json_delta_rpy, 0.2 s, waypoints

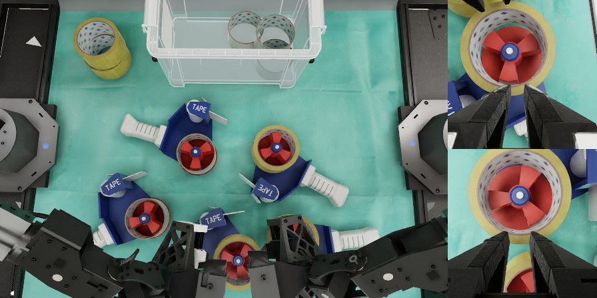R -226 -61 113, -8 51 -86, 99 16 1, 13. L -237 25 127, -8 -58 -81, -99 14 0, 10. Camera -133 3 687, 19 1 -98, 1 -100 -1

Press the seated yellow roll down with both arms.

{"right": {"position": {"x": -5.7, "y": -1.1, "z": 2.6}, "rotation": {"roll": 1.4, "pitch": 0.5, "yaw": 0.6}, "grip": 0.18}, "left": {"position": {"x": 1.7, "y": -3.2, "z": -9.7}, "rotation": {"roll": 0.2, "pitch": -0.2, "yaw": 0.5}, "grip": 0.17}}
